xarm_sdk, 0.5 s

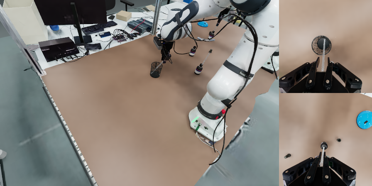R 544 -494 173, 4 -4 -100, 28 -96 5, 10. L 463 412 130, -1 0 -100, 90 -43 0, 33. Camera -57 1143 755, 46 -46 -76, -63 -77 8
right.set_servo_cartesian([543.9, -494.1, 172.9, 177.3, -1.6, 16.1])
right.set_gripper_position(96)
left.set_servo_cartesian([463.2, 412.0, 130.0, -179.8, 0.3, 64.5])
left.set_gripper_position(322)

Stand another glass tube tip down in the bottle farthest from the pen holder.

right.set_servo_cartesian([544.3, -493.9, 166.0, 177.2, -1.8, 16.0])
right.set_gripper_position(4)
left.set_servo_cartesian([462.8, 412.0, 130.2, -179.8, 0.3, 64.5])
left.set_gripper_position(316)
